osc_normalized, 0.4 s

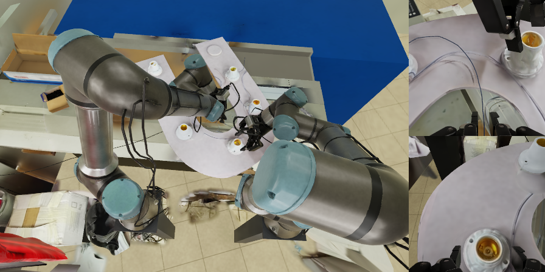R 289 -113 64, -15 48 -87, 96 30 0, 67. L 414 -40 40, -26 -43 -87, -86 51 0, 17. Camera -144 39 942, 46 0 -89, 5 -100 2

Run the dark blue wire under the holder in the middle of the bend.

[-0.007, 0.010, -0.024, 0.000, 0.000, 0.000, -0.50, -0.002, 0.001, -0.018, 0.000, 0.000, 0.000, 0.59]
